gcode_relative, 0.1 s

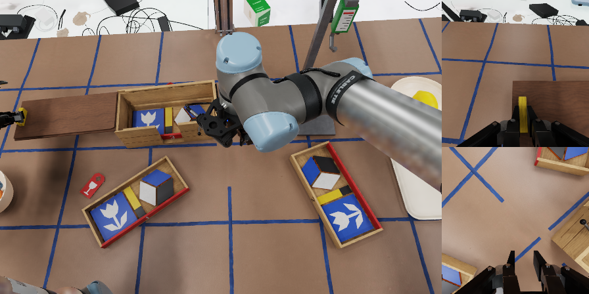R 509 -32 128, -1 0 -100, 69 72 -1, 29. L 600 584 135, 64 5 -77, 8 -100 0, 13. Camera 177 -12 798, 42 4 -91, -2 -100 -5

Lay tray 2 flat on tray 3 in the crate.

T1 G91 G1 X-1.5 Y-5.5 Z-0.9 A-0.1 B-0.1 C1.2 S28.4
T2 G91 G1 X0.0 Y0.0 Z0.0 A0.0 B0.0 C0.0 S0.0
